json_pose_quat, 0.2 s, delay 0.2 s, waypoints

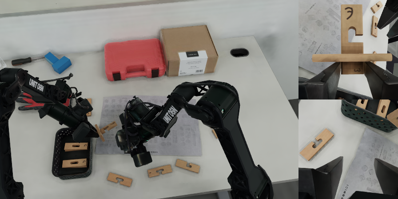R 240 24 119, 5 57 -82, 94 24 23, 43. L 297 133 123, -21 -67 -71, -80 -30 52, 28. Camera -136 -28 949, 56 -5 -83, -9 -100 0
{"right": {"position": [0.240, 0.024, 0.119], "rotation": [0.155, -0.558, -0.773, -0.258], "gripper": 0.043}, "left": {"position": [0.297, 0.133, 0.123], "rotation": [0.369, 0.802, -0.463, 0.080], "gripper": 0.028}}

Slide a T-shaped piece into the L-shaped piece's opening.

{"right": {"position": [0.222, 0.026, 0.099], "rotation": [0.154, -0.620, -0.742, -0.203]}, "left": {"position": [0.295, 0.131, 0.123], "rotation": [0.367, 0.811, -0.448, 0.081], "gripper": 0.000}}
